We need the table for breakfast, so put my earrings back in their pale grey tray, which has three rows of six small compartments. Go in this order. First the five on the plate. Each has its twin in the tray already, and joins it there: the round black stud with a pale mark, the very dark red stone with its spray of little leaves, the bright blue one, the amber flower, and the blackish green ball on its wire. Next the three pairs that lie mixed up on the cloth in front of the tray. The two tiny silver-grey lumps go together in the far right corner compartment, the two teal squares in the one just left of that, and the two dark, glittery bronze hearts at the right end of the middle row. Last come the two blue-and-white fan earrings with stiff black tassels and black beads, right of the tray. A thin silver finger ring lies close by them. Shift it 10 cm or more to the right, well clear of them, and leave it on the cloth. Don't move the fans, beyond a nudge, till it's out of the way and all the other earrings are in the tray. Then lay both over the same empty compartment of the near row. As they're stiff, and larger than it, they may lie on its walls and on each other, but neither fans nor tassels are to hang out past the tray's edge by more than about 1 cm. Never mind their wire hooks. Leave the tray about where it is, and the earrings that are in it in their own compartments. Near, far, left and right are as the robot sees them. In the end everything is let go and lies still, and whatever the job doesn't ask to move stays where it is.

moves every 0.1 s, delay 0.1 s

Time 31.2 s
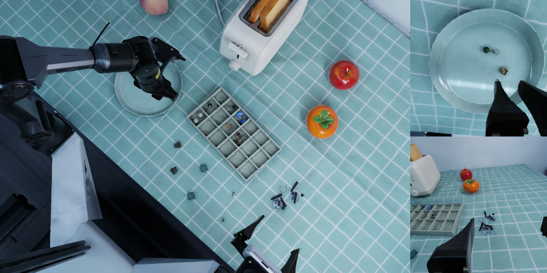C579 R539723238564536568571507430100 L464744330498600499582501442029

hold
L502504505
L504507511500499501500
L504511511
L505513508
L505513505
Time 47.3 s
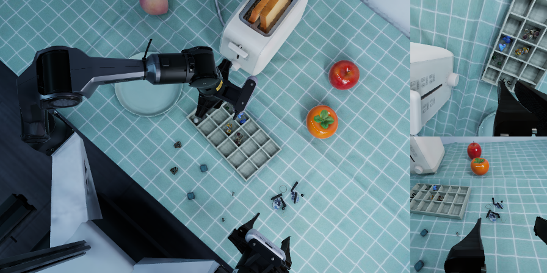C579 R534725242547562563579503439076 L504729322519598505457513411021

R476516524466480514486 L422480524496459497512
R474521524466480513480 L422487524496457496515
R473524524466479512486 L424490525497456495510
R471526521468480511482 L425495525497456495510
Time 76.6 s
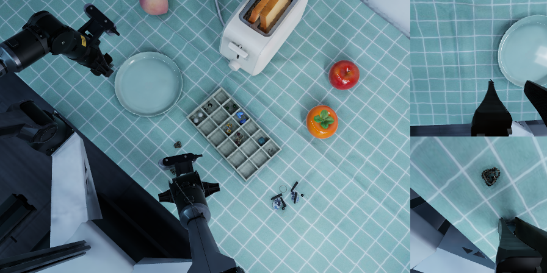C579 R489752262502600500598499518017 L434725344515598516571501429049

R500501499500500500484
R500492499
R500484500
R507471505499503500490
R514459512500506500490
R531460526500515500490
R545466537500521500490
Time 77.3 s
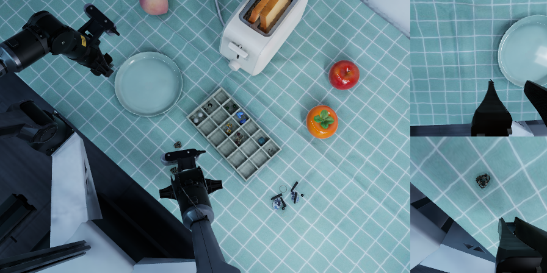C579 R491744265501600500599499513017 L434725344515598516571501429049

R555476544500525500490
R558484546499527500490
R558492545498528500490
R558495545499528500490
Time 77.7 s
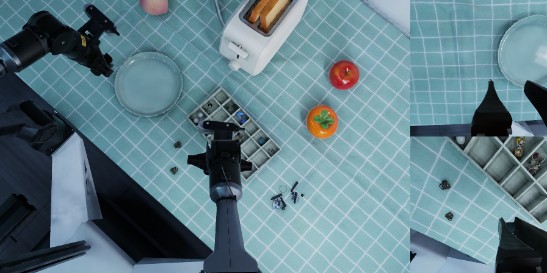C579 R509737279501600501599499484017 L434725344515598516571501429049

R553499540499526500490
R548501537499524500490
R539504529499520500490
R533505524499516500490
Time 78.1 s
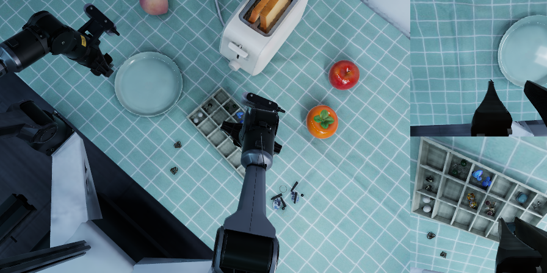C579 R525739293501600500590499457017 L434725344515598516571501429049

R523506516499511500490
R516506510499507500490
R509505505499504500490
R506504502
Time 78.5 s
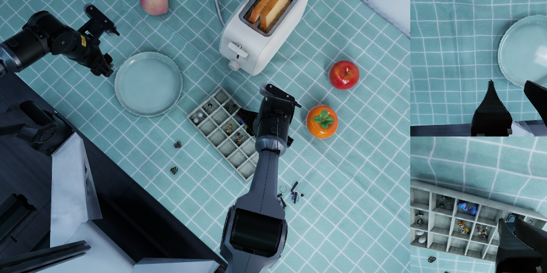C579 R532743298501600498584499446017 L434725344515598516571501429049

R504500502
R503498502
R503497501
R503496501
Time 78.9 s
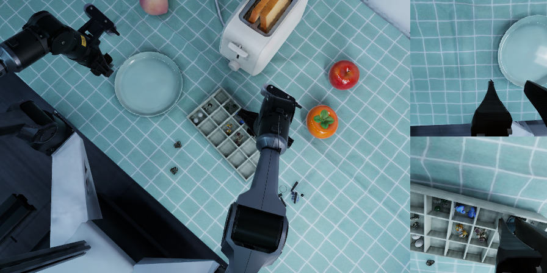C579 R533744298500600497584498446017 L434725344515598516571501429049

R503496501
R503496502
R503496502
R502497501
R501498501
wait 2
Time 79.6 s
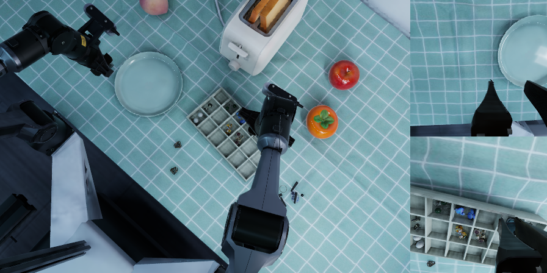C579 R533744299501600498584498445017 L434725344515598516571501429049

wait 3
R499501499
R498503499
R498503500
R498502499
R498502498500499500514
R498502498500499500507
R498502498
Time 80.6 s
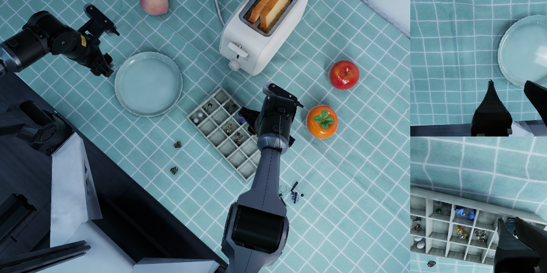C579 R533744299501600498583498445022 L434725344515598516571501429049

R498502499
R498501500
hold
hold
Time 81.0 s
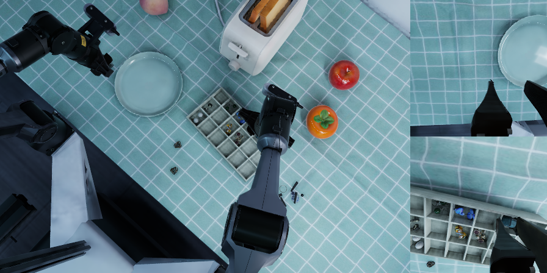C579 R533744298501600498583498445024 L434725344515598516571501429049

R498492500
R496484499
R477481496500501500500
R458481494499502500500
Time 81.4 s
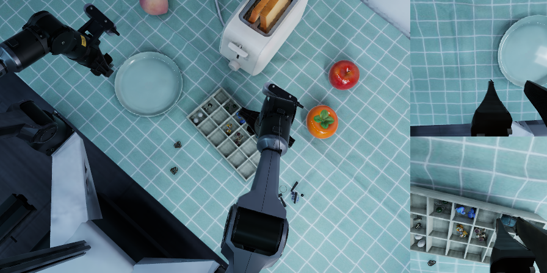C579 R533742299501600499583499445024 L434725344515598516571501429049

R437486491498503501508
R426493486498504501508
R421499484498505501509
R421502485498506500505
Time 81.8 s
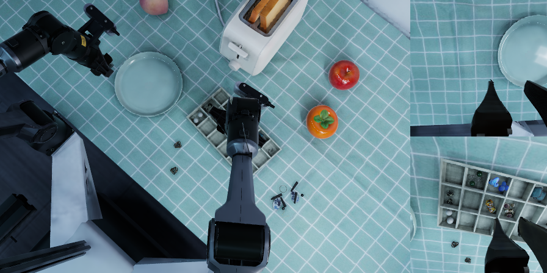C579 R512738297501600499582499443032 L434725344515598516571501429049

R428506487499506500500
R435509489499506500500
R447512492500505500500
R457516494499504500500
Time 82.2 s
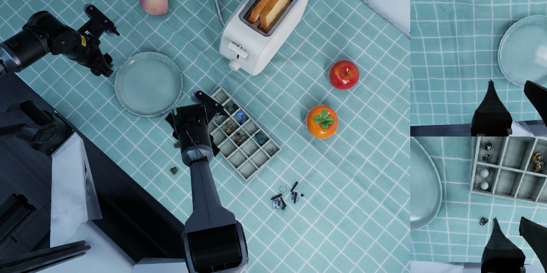C579 R488739293502600498579498439035 L434725344515598516571501429049

R471518496
R482518497
R491512499
R496508499
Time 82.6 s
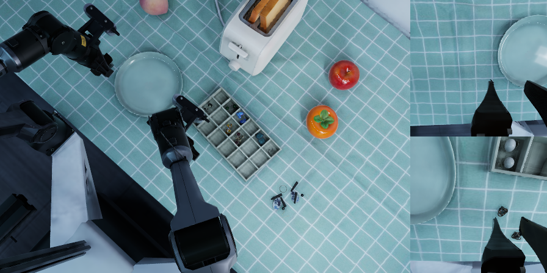C579 R478743292502600498578498437035 L434725344515598516571501429049

R498505498
R499505498
R499505498
R499504498
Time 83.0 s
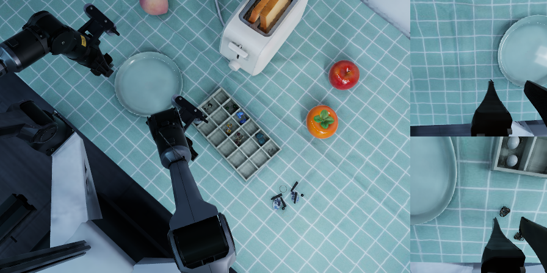C579 R478744292502600498578498437035 L434725344515598516571501429049

R500503499
R500502499
hold
hold
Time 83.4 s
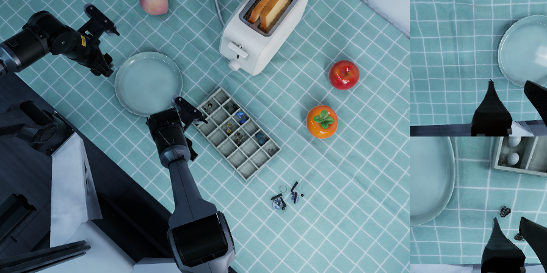C579 R478745292502600497578497437035 L434725344515598516571501429049

hold
R503503503
R505506507
R505510507
R504512508
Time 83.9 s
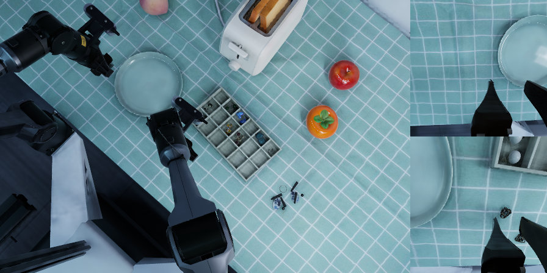C579 R478747292503600496578495437035 L434725344515598516571501429049

R503512507
R503512505
R503509503
R503507503
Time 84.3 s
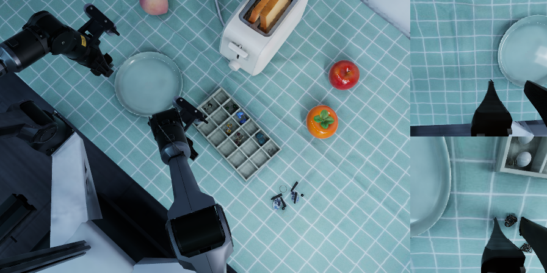C579 R478751293502600497577496437035 L434725344515598516571501429049

R503503502
R503502502
R503502502
R503502502
R503502502
R503502502
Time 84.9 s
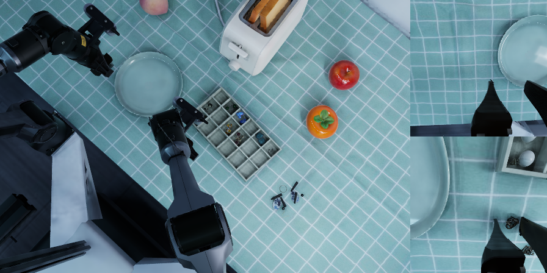C579 R478751293502600497578496437035 L434725344515598516571501429049

R503502502
R502501501
R502501500
R502501500
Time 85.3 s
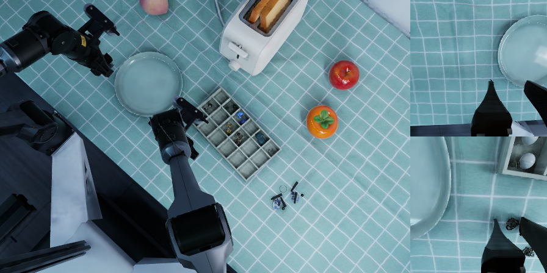C579 R478751293502600497578497437035 L434725344515598516571501429049

R502501500500501500465
R502501500500501500465
R502501499499501499480
R501501498499500499484
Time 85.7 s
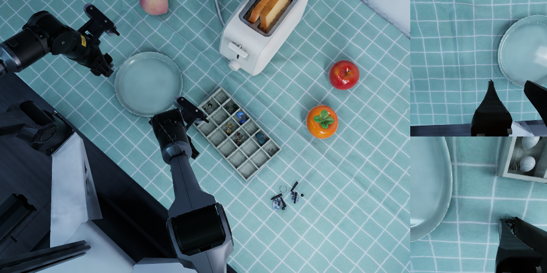C579 R478752294502600499578498437017 L434725344515598516571501429049

R501501498499500499484
R501501499499500500484
R501491499
R501481499
R514469497500496500490
R525456496501492500490
R547457493502483501490
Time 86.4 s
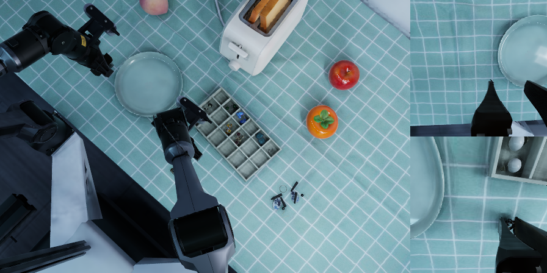C579 R482748293503600496578495438017 L434725344515598516571501429049

R563465489502476501490
R574478485501471501490
R575486483501469501490
R569492484501471501490
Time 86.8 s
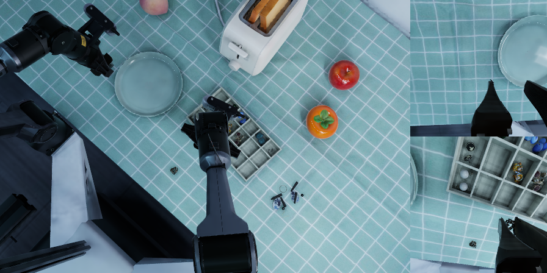C579 R505739289503600497591496458017 L434725344515598516571501429049

R562495487502473501490
R550499492503478501490
R542501495504481501490
R527503499504487501490
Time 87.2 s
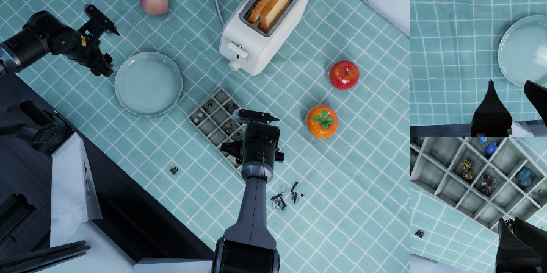C579 R527740282502600495599497484017 L434725344515598516571501429049

R517504503504491501490
R506505505504495501490
R501505506504498501490
R498502507503499501490
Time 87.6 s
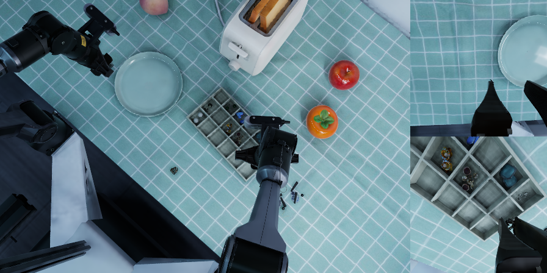C579 R534743280502600496600498494017 L434725344515598516571501429049

R496499507503500502490
R496497507503500501490
R496496507504500501490
R497496507504500501490
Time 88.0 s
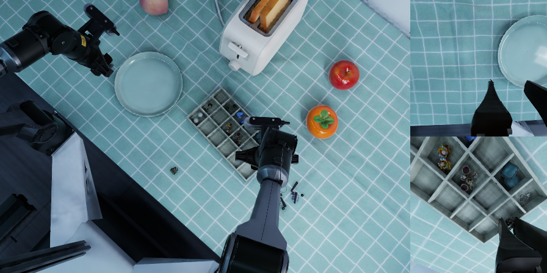C579 R534744280501600496600498494017 L434725344515598516571501429049

R497495507503500501490
R497495506
R498496505
R499496504
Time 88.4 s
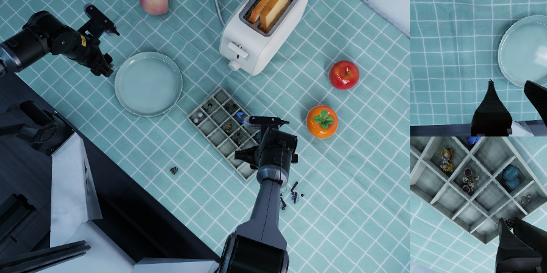C579 R533744281501600497600499494017 L434725344515598516571501429049

R499496503
R500497503
R500498502
hold
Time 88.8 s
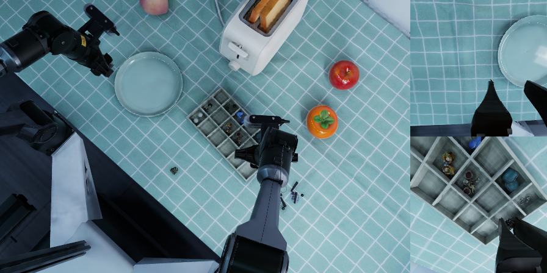C579 R533744282501600498600499494017 L434725344515598516571501429049

hold
hold
R500500500500500500514
R500500499500500500507
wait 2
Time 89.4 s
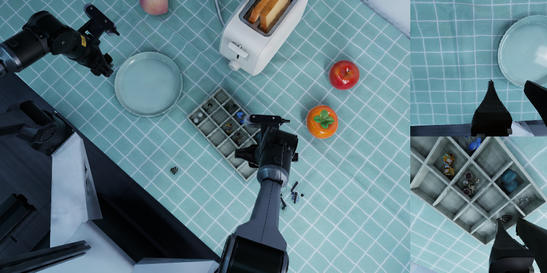C579 R533743282501600498600499494025 L434725344515598516571501429049

hold
hold
hold
R498493499
R495485499
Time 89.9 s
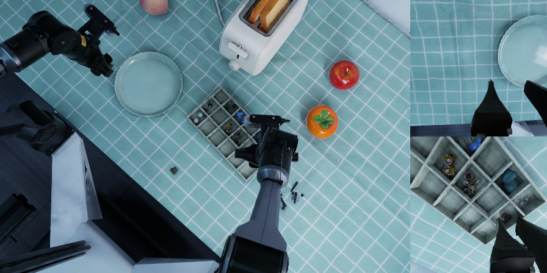C579 R533743282501600499600499494024 L434725344515598516571501429049

R476483496500504500500
R456484493499507500500
R436490489499511501508
R426496484498514501508
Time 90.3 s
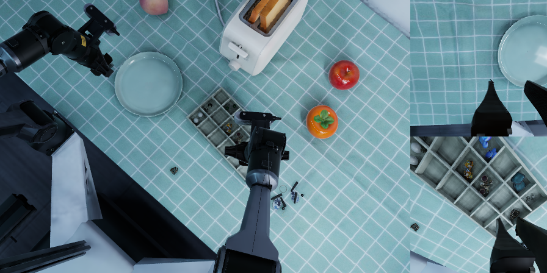C579 R524738283501600502600499491025 L434725344515598516571501429049

R422502482497516500509
R422505483497517500505
R429509485498516500500
R436511487499514499500
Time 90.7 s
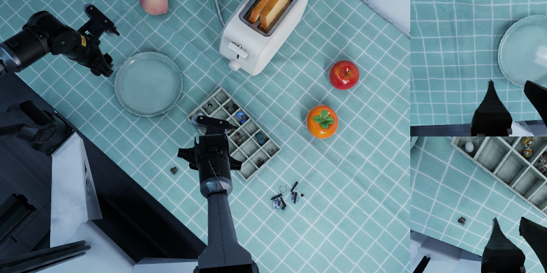C579 R497737279501600500597499476035 L434725344515598516571501429049

R449515490499511499500
R458519492499510498500
R473520496499506498500
R483519499500504498500
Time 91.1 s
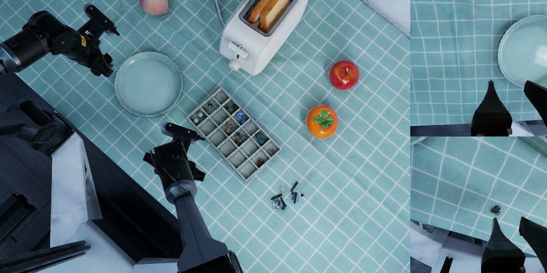C579 R479741275501600498594499465035 L434725344515598516571501429049

R493513501
R499508501
R502506500
R503506499
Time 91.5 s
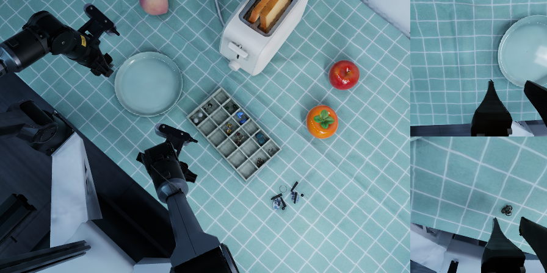C579 R475743275501600499593499463035 L434725344515598516571501429049

R503505499
R503505499
R502505498
R501503499
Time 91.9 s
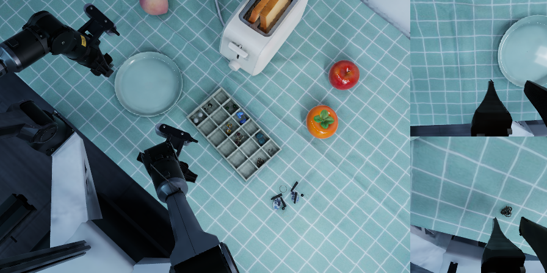C579 R476744275502600499593498463035 L434725344515598516571501429049

hold
hold
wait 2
R502503504
R503506508
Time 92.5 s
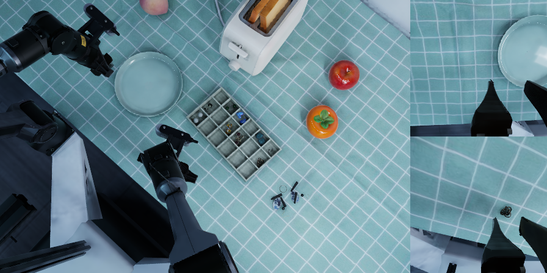C579 R476745275503600498593497463035 L434725344515598516571501429049

R503510508
R502512508
R502511507
R502512505
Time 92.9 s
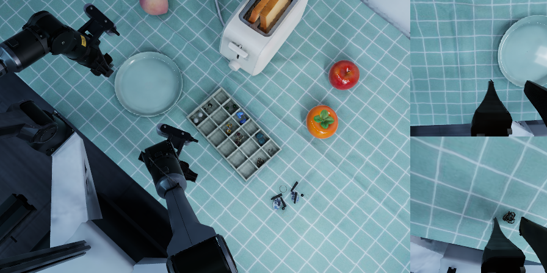C579 R476748276503600498593496463035 L434725344515598516571501429049

R502509502
R503507501
R503503501
R503501501
